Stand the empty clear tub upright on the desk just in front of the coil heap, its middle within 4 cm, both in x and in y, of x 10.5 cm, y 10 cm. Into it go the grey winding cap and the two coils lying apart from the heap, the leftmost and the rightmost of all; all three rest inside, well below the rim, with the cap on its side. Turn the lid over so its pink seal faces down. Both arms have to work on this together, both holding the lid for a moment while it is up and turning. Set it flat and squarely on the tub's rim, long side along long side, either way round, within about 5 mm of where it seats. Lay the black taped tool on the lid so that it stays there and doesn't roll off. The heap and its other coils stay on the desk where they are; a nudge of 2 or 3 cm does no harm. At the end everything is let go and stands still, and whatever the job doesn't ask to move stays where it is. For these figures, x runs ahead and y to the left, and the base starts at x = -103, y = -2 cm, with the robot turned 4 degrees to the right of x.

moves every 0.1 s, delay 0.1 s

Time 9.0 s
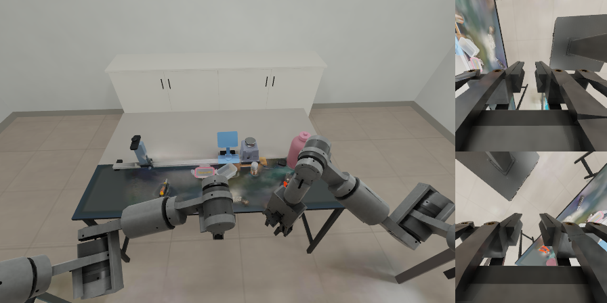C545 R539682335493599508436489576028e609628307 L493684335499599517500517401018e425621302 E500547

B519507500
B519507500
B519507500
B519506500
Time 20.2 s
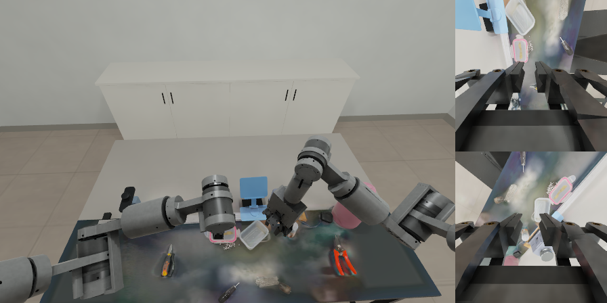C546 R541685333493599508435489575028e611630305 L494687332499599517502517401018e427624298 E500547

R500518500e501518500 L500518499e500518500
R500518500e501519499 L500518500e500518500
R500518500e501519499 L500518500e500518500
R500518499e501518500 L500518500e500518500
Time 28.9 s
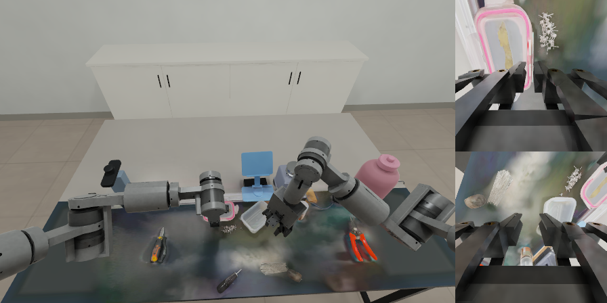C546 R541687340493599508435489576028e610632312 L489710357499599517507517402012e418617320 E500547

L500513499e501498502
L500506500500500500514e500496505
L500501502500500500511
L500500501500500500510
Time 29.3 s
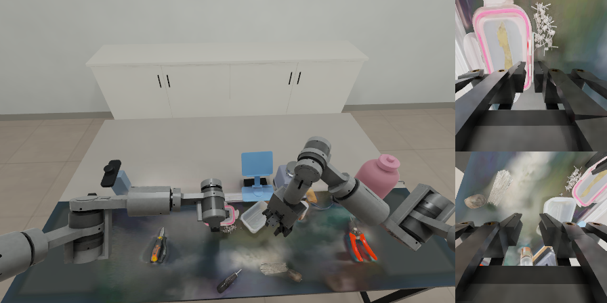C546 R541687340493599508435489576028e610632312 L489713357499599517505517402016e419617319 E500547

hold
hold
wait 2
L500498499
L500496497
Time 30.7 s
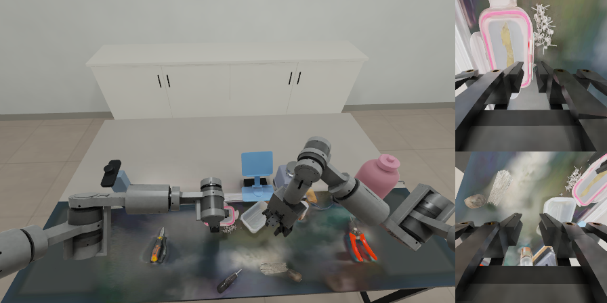C546 R541687340493599508435489576028e610632312 L489711356498599517506517402020e418616321 E500547

L500501497
L500502495
L500502497500500500479
L500501499500500500479
L500501500500500500487
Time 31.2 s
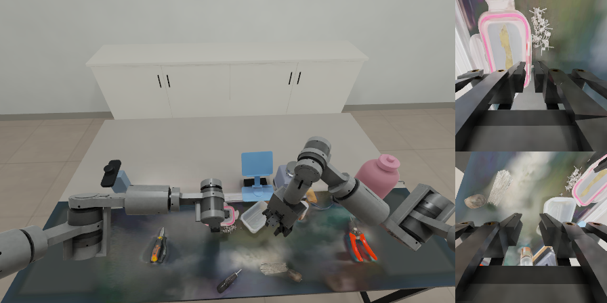C546 R541687340493599508435489576028e610632312 L490711354499599516505516402002e418616321 E500547

hold
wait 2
L500494500
L500489500
L500479500
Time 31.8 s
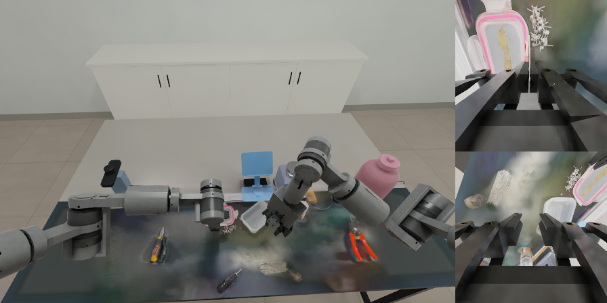C546 R541687340493599508435489576028e610632312 L489710355498599517505517402002e418616321 E500547

L500471500e497488514
L500476501e497488513
L499484502
L500492501
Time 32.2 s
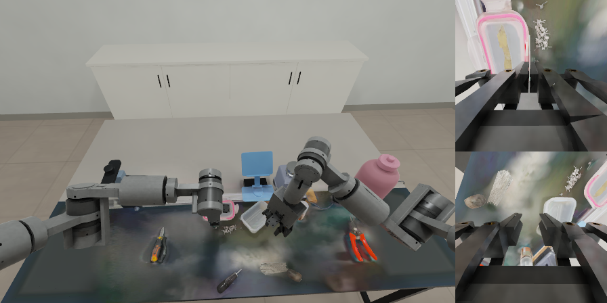C546 R541687340493599508435489576028e610632312 L489700355499599517505517402002e417612325 E500547

hold
hold
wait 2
R498504505 L493501497
R497507511 L486501494
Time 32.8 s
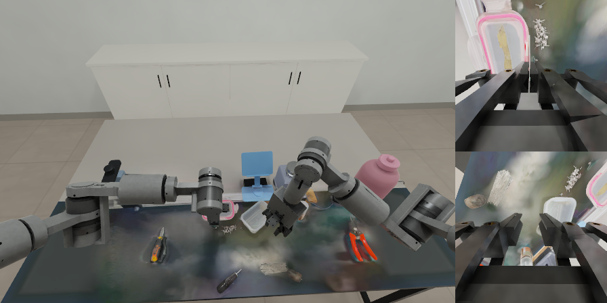C546 R541688341493599508436490576028e610632312 L488699355499599517505517402002e414613326 E500547

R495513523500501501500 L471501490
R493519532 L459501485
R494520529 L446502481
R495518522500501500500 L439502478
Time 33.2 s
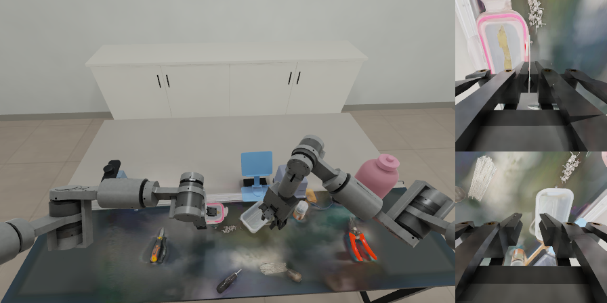C546 R538694350493599508436489576028e609631314 L476699350499599517505517402002e402616325 E500547

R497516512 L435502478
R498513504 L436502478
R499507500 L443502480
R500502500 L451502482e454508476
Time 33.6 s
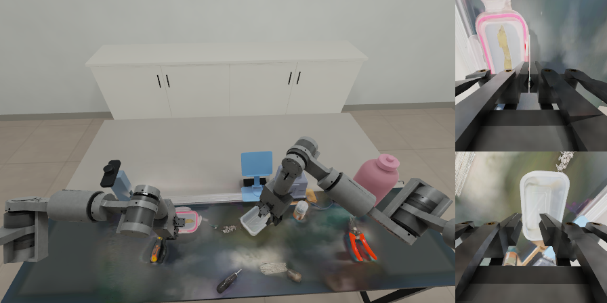C546 R537699355492599508437489577028e608630315 L450699340499599517505517402002e378620320 E500547

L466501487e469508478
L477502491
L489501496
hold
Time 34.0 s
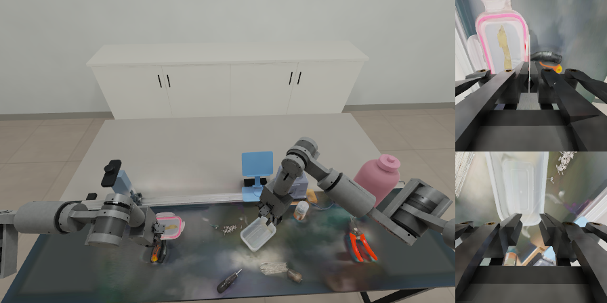C546 R537699355492599508437489577028e608630314 L437699336498599517506517402002e365622313 E500547

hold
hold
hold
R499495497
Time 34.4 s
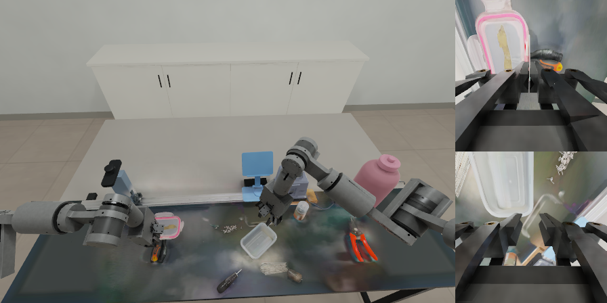C546 R537699355492599508437489577028e608630314 L437699336498599517506517402002e365622313 E500547

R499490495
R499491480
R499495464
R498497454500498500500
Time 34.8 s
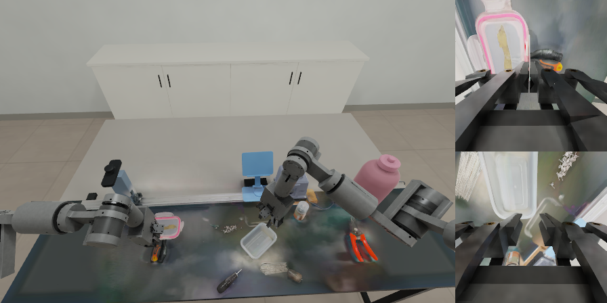C546 R537696349493599509437489577028e608631313 L437699336498599517506517402002e365622313 E500547

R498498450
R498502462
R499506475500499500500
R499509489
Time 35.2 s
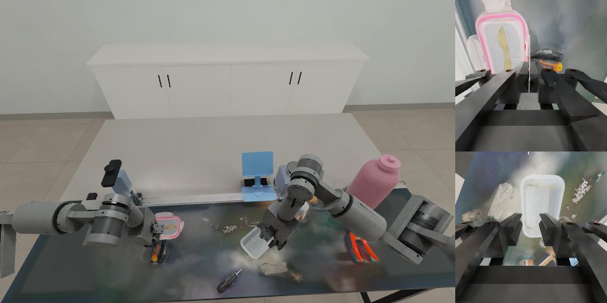C546 R536696332492599508435489576028e609636305 L437699336498599517506517402002e365622313 E500547

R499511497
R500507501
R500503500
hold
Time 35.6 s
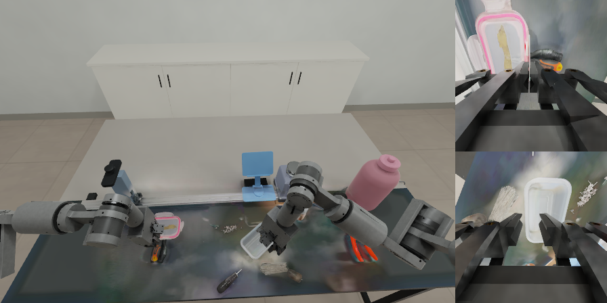C546 R536699330492599508435488575028e610637303 L437699336498599517506517402002e365622313 E500547

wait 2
R501504498
R502508497
R502514498
R500518500
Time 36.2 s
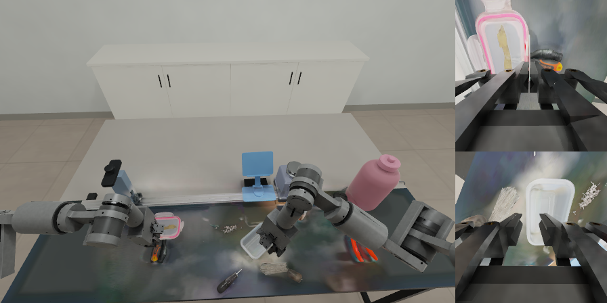C546 R535701330492599508435488575028e610638302 L437699336498599517506517402002e365622313 E500547

R500515501
R500511501
R499505500500500500471
R500502499500500500472
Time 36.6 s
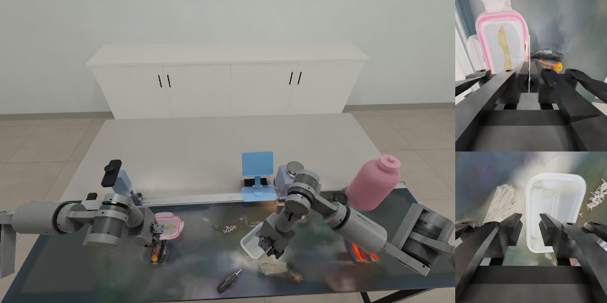C546 R535707330492599508435488575019e611638300 L437699336498599517506517402002e365622313 E500547

R500501500500500500482
R500501500500500500493
R500500500500500500493
R500500500500500500493
R500496500
R500492500
